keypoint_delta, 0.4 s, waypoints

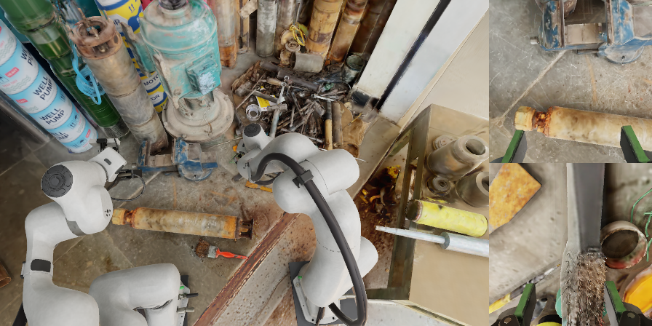R 63 1169 622, 14 99 6, -47 2 88, 63. L -422 810 404, -4 87 48, 100 1 7, 86. Camera 1213, -1 88 48, 100 2 0

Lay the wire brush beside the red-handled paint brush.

R500519513495502506500500499
